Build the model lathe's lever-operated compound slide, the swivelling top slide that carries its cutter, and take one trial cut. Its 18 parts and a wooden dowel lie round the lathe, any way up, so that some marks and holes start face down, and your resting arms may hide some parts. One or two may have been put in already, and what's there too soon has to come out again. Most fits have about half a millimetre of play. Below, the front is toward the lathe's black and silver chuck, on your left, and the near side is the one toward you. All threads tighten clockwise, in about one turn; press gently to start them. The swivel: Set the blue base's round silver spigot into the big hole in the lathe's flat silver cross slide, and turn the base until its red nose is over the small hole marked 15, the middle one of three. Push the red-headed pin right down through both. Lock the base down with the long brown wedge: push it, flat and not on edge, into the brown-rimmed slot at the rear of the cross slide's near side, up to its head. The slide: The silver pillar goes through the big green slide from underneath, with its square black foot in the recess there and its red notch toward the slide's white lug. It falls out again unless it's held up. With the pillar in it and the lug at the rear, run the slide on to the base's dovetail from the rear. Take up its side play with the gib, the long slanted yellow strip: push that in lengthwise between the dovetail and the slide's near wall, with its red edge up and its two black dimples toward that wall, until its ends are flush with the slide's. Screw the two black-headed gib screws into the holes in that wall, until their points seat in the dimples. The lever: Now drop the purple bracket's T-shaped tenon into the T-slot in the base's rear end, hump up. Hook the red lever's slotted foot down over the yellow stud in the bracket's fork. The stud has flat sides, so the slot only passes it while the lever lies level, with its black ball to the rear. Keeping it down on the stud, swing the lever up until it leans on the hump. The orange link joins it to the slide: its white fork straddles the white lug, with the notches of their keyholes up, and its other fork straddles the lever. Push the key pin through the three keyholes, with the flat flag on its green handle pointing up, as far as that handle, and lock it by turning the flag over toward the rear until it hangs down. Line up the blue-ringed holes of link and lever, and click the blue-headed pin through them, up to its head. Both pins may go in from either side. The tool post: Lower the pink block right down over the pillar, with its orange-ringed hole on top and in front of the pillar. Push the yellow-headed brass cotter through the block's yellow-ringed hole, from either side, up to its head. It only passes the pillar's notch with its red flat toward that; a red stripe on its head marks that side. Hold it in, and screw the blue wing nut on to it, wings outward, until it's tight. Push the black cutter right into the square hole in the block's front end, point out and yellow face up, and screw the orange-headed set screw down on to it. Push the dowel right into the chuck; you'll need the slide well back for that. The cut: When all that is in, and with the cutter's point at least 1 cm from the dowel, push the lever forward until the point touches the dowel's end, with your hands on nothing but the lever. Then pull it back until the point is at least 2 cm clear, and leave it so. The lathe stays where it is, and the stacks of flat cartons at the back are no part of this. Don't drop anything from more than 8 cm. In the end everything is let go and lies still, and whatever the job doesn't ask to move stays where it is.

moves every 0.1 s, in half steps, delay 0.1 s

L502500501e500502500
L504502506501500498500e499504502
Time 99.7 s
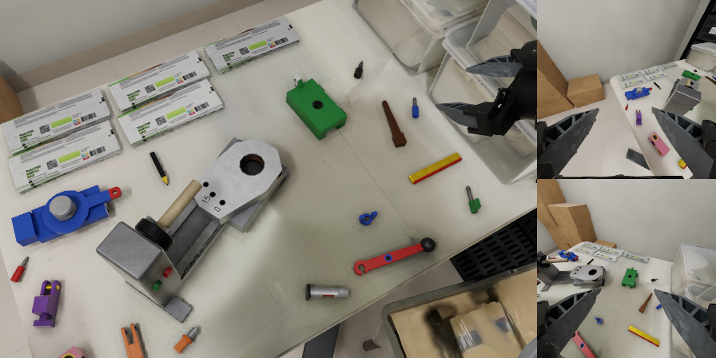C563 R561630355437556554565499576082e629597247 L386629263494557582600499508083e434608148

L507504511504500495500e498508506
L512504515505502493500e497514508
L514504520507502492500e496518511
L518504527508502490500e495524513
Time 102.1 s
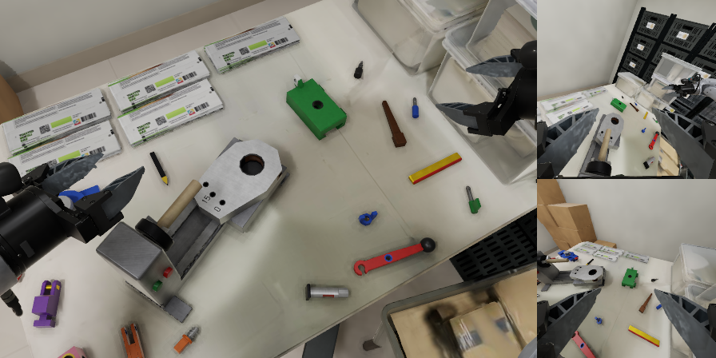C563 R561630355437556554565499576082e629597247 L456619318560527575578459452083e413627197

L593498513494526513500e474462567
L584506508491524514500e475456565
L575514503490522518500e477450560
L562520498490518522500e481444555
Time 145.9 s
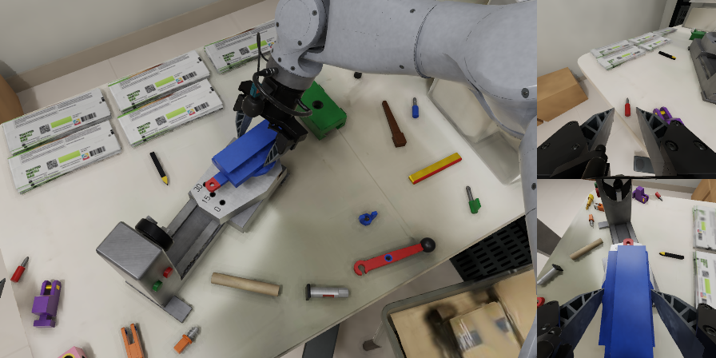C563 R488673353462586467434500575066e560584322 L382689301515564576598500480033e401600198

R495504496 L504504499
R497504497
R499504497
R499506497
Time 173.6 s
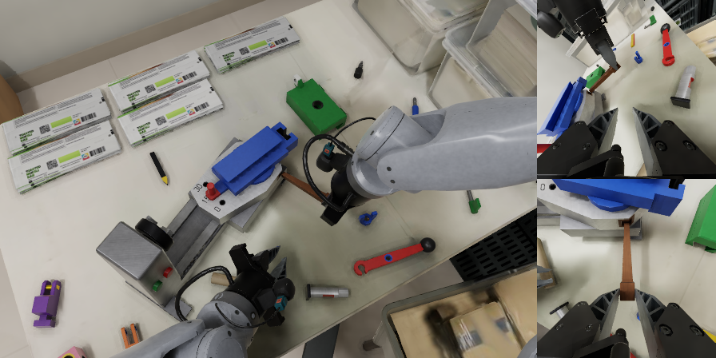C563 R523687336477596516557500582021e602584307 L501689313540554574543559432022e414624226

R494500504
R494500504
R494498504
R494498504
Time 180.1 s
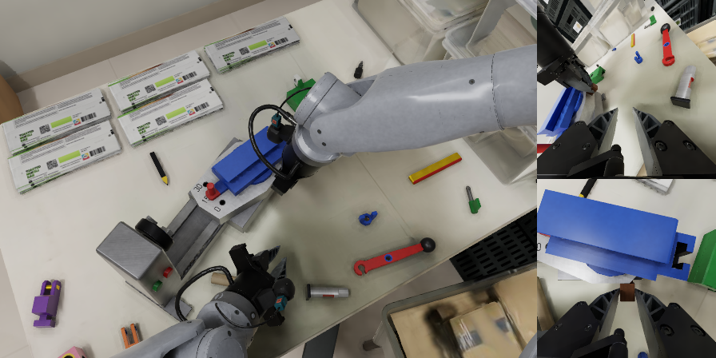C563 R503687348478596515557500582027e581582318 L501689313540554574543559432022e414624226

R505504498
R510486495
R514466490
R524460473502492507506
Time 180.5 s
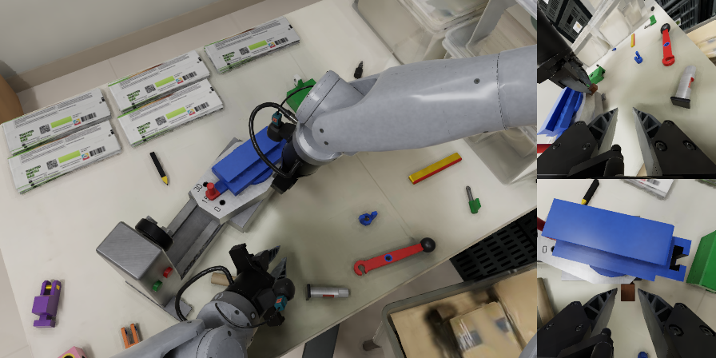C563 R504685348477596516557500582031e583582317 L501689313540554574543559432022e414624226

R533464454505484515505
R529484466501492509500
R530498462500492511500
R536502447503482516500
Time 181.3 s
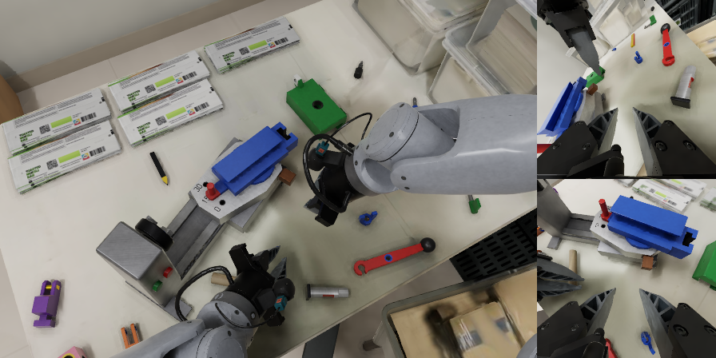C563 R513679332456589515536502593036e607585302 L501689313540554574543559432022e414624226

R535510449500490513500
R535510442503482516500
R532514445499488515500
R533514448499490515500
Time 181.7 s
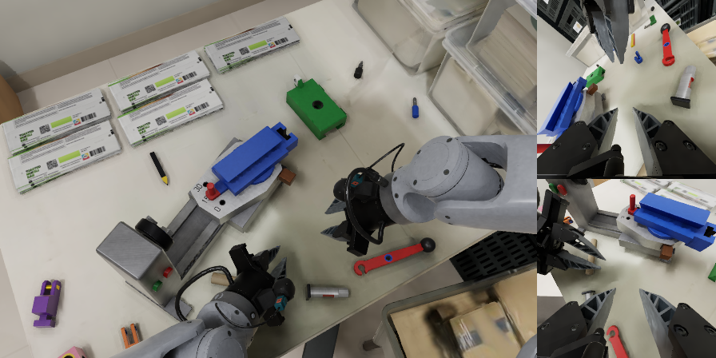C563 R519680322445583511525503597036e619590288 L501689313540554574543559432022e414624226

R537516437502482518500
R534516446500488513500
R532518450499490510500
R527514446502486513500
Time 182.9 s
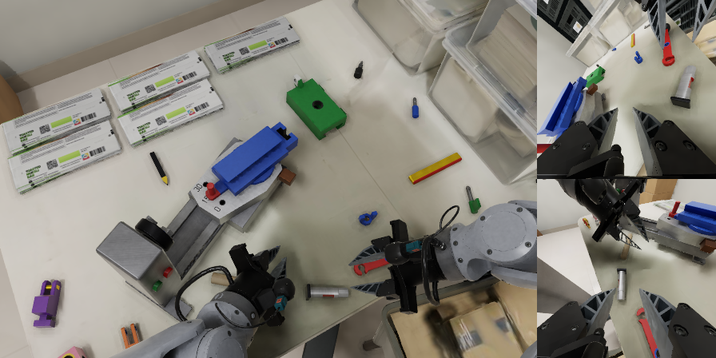C563 R529687301427568501502500600036e627594268 L501689313540554574543559432022e414624226

R505512485499496502500
R505514485
R505514485
R505512487497498501500
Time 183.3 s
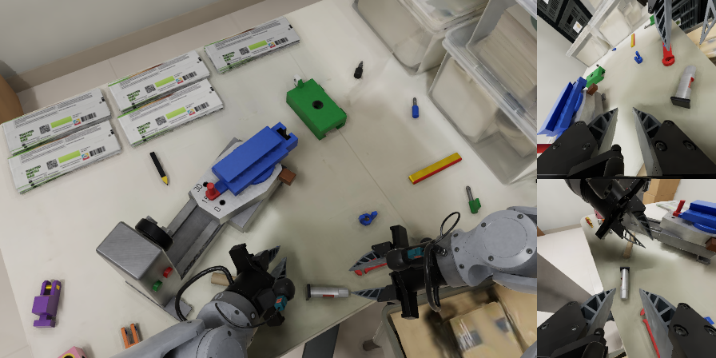C563 R530688300426567500500500600036e627594269 L501689313540554574543559432022e414624226

R503508491
R505506493
R502504494
R502504494
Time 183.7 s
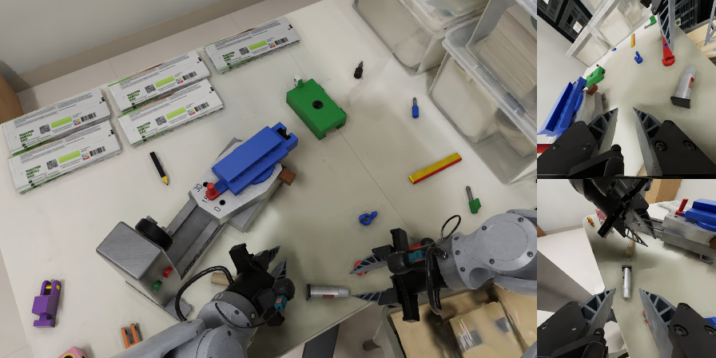C563 R530689299425566500499500600036e627594269 L501689313540554574543559432022e414624226

R502504494
R502504494
R502504494
R501502496
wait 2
R494518500501496498500
R487532502501492498500
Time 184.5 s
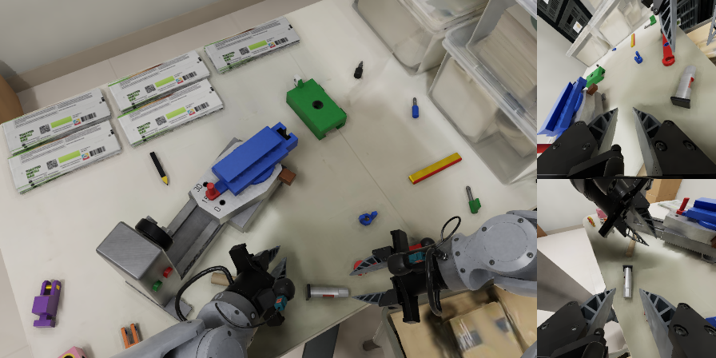C563 R530690298425567499499500600036e626594271 L501689313540554574543559432022e414624226

R489524502501492498500
R489520500501494498500
R487520500
R488522498499494497500
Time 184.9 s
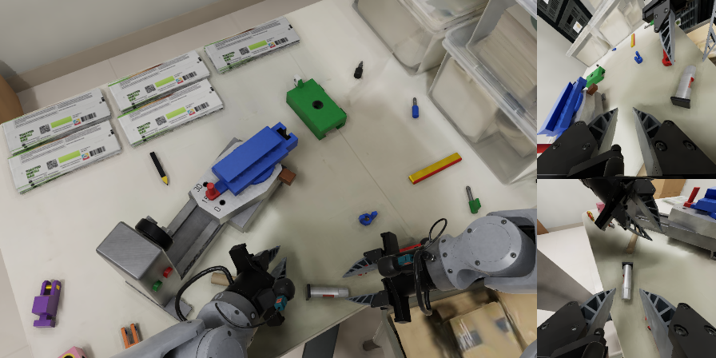C563 R527695299426567497496500600036e622592282 L501689313540554574543559432022e414624226

R491520497499494497500
R493516495
R498514493
R499508496
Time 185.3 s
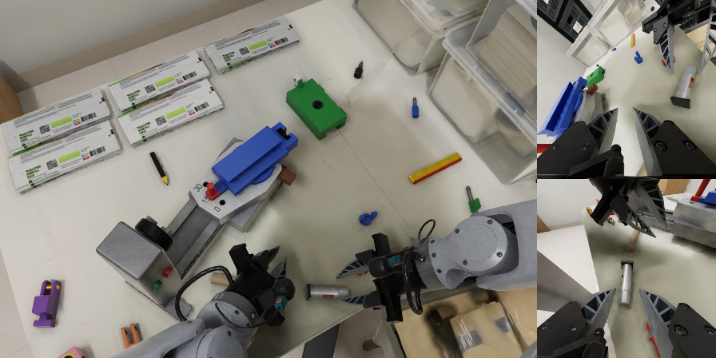C563 R525698299426567496494500600036e617591292 L501689313540554574543559432022e414624226

R499508497
R496510499
R496512499
R497510497
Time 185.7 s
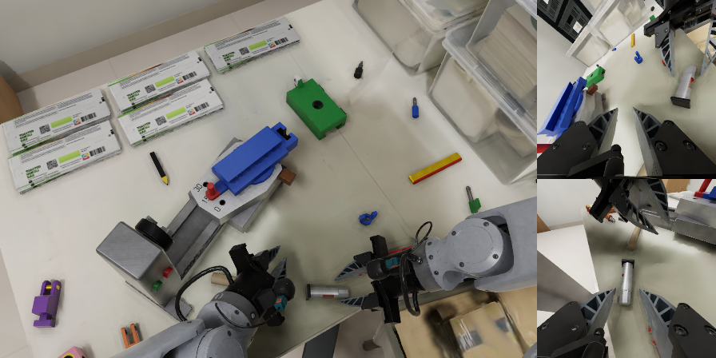C563 R525700299427568495494500600036e614591295 L501689313540554574543559432022e414624226

R496504499500498500463
R498500499500500500463
R499500502500500500478
R499500502500500500483
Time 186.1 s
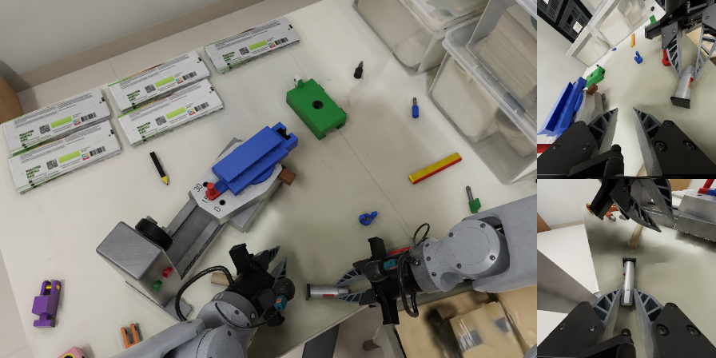C563 R525701298427568495493500600018e613591296 L501689313540554574543559432022e414624226

R499500502500500500483
R499500502500500500483
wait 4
R500478500
R500458500
R496448518510496497490
R496450530515492493490
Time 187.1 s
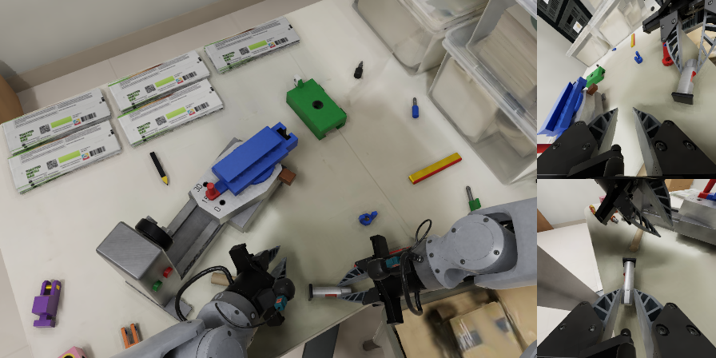C563 R526697298429570493491501600018e618591290 L501689313540554574543559432022e414624226

R494458542521488488490
R496468543524482485490
R494476540525480483490
R497480539525480483490
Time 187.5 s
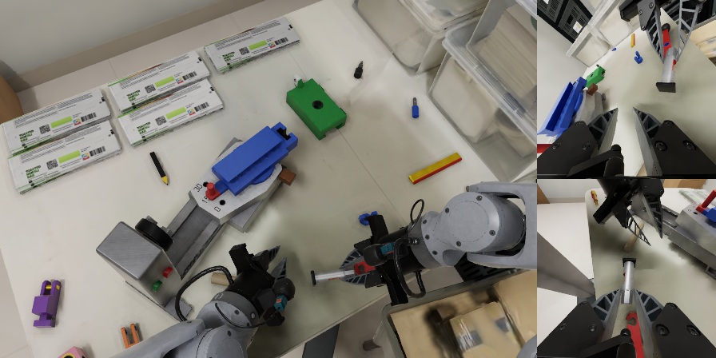C563 R527691305438578496479488597018e622593282 L501689313540554574543559432022e414624226

R498482537524478481490
R497484539524478481490
R495484539526476481490
R498486537524478481490
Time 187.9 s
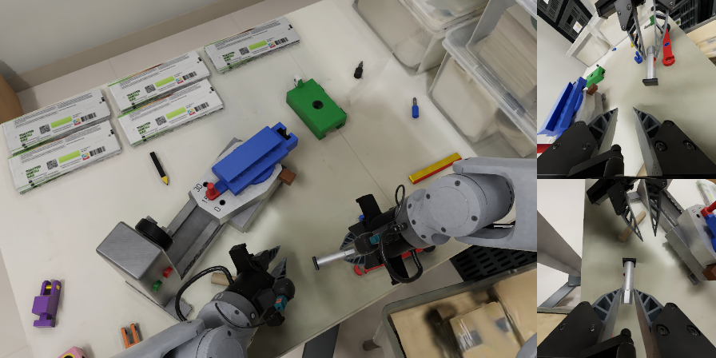C563 R528689313451587502462477590018e620591287 L501689313540554574543559432022e414624226

R498486537524478481490
R497488539524476481490
R497488539524476481490
R498490542524478481490
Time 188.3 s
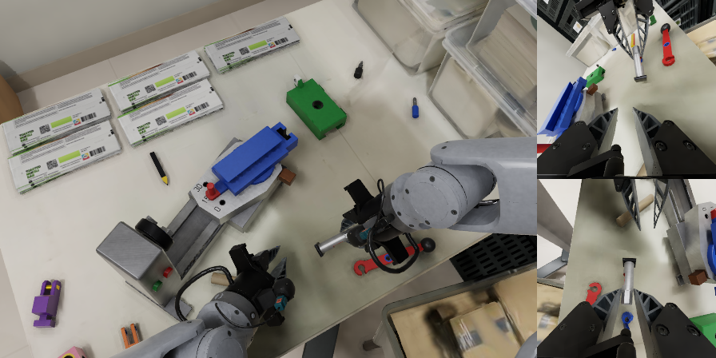C563 R528687321463592510445470578018e615588293 L501689313540554574543559432022e414624226

R499490540524478481490
R501490540524478479490
R501490540524478479490
R501492540524478481490
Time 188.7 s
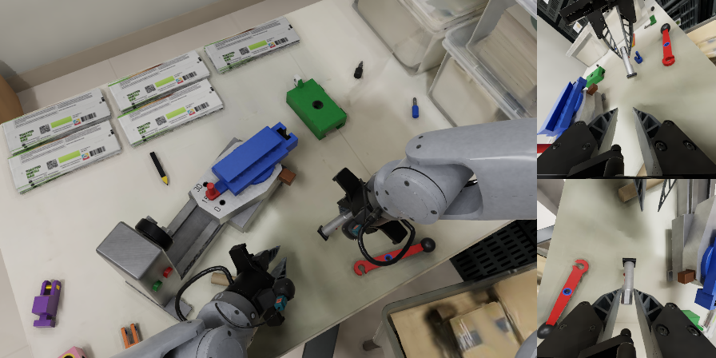C563 R529685329475594521429467563018e609584300 L501689313540554574543559432022e414624226

R503494539522478478490
R503494539522478478490
R501492540524478479490
R503494539524478479490
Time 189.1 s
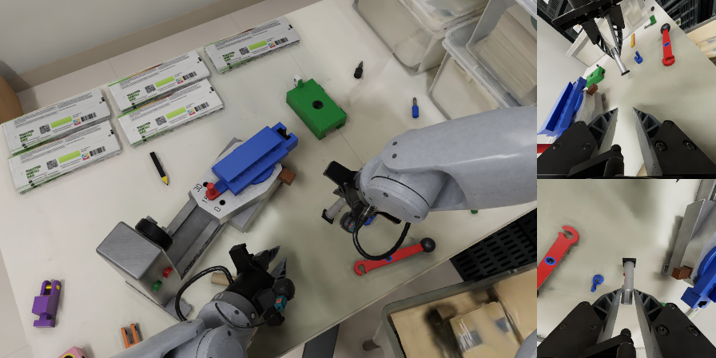C563 R530684337485593534416470545018e602579306 L501689313540554574543559432022e414624226

R501494539522478478490e462486523
R503494539522478478490
R501496539522478480490
R505498535522480478490
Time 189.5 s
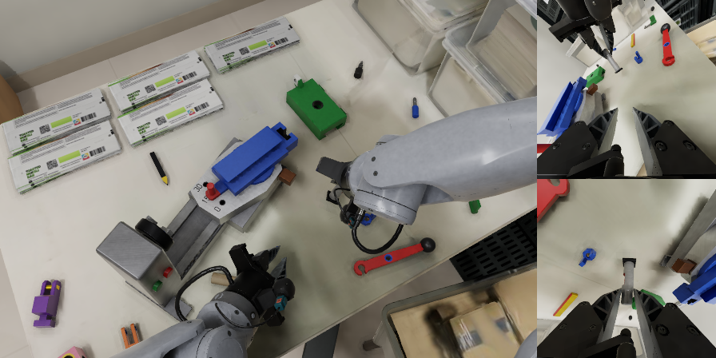C563 R530683346492588548406477527018e594576311 L501689313540554574543559432022e414624226

R506498538524480479490
R504500537522478478490
R506502538522478478490
R504502537522478478490
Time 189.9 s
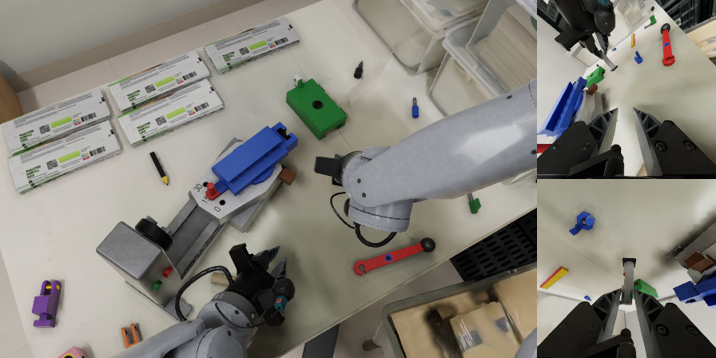C563 R531682354497579561401488510018e585573315 L501689313540554574543559432022e414624226

R505514527515484482490
R502522518508490490490
R502524511506494494490
R503520510506496496490
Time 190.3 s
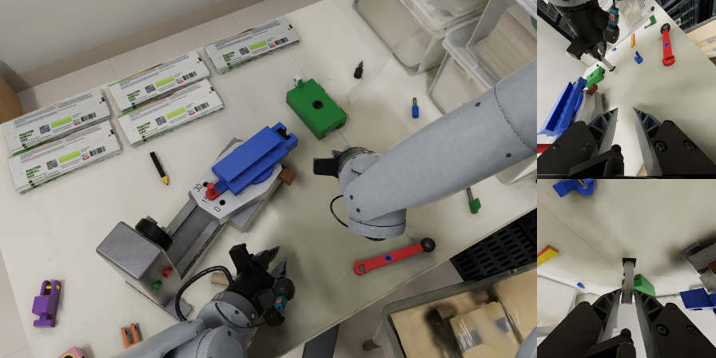C563 R532685360498573569400498499018e578574318 L501689313540554574543559432022e414624226

R502516507503496497490
R502512507
R501508503501498498490
R502508501
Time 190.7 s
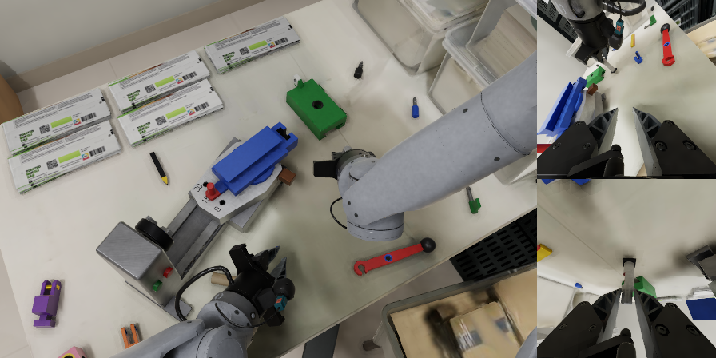C563 R532687361498571570400500498018e575576319 L501689313540554574543559432022e414624226

R500508500
R500510500
R498510499
R497506501
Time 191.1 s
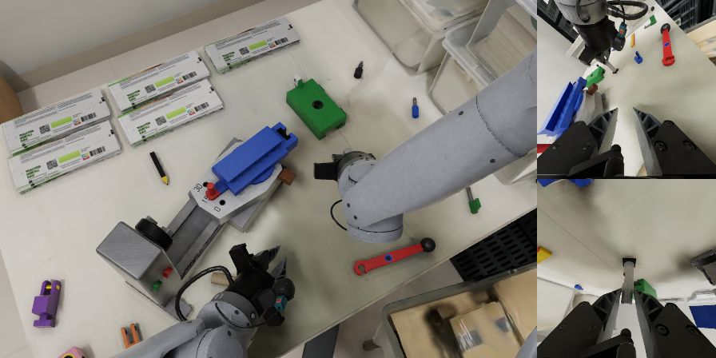C563 R532689361499571570400501498018e574577320 L501689313540554574543559432022e414624226

Re506508500
hold
R503502497
R501502496
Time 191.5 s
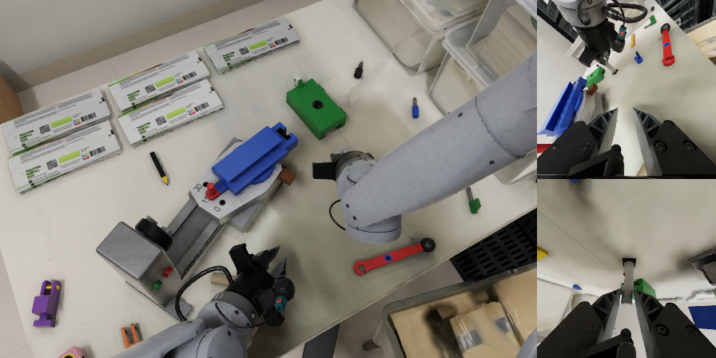C563 R532689362498571570400500497018e575578320 L501689313540554574543559432022e414624226

R501502496
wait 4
R501502498500500500514
R500502500500500500512
R500502500500500500509
hold
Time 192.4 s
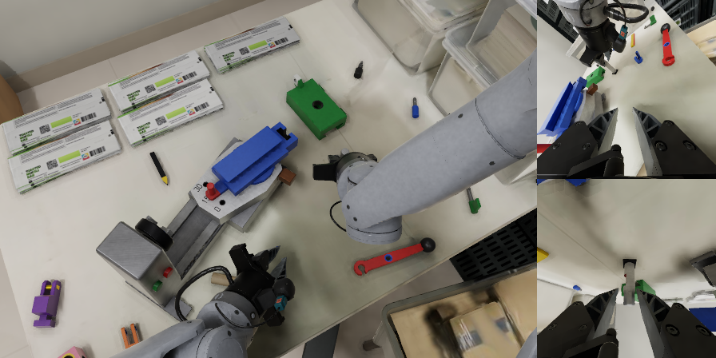C563 R532690361498571570400500497028e575578320 L501689313540554574543559432022e414624226

R500482494
R501464485
R494444494498496499500
R490436505496492499500
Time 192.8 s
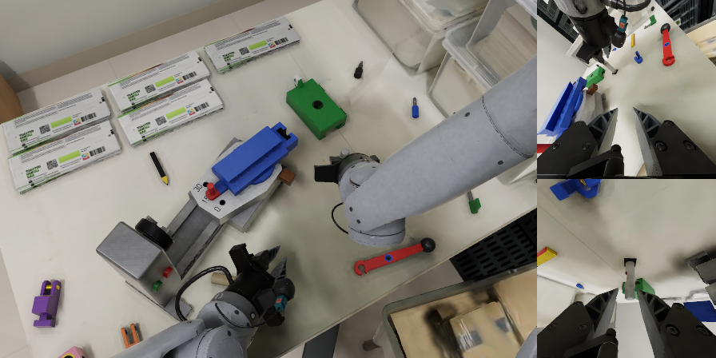C563 R532686359498572569400501496028e576575319 L501689313540554574543559432022e414624226

R484450533490486499540
R483470554482480496540
R486480571482478496540
R485486573483478494521
